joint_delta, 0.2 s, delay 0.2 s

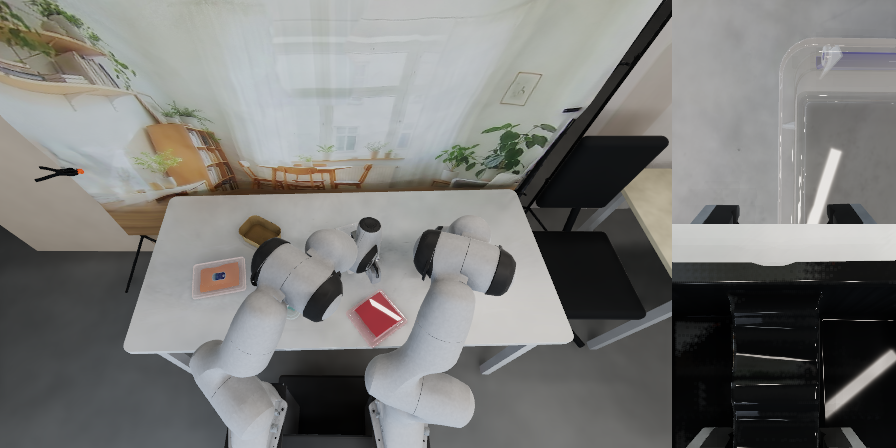R joints -18 34 -7 -126 12 160 47, 485 -466 19, 1 0 -100, -60 -80 0, 38. L joints -44 35 8 -116 -8 151 -96, 481 -130 56, 1 0 -100, 94 35 0, 41. Camera -148 -40 1255, 57 2 -82, 2 -100 -1

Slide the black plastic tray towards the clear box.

R500500500501496498500497 L493436507465504476497501
